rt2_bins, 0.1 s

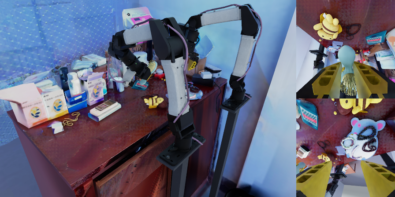R 278 -135 143, 6 28 -96, -55 -79 -27, 67. L 331 102 147, -5 -64 -77, 100 -8 0, 24. Camera -322 770 564, 60 -63 -50, -73 -69 0

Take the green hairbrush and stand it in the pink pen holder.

0 131 132 134 135 124 133 77 128 128 128 128 128 128 220
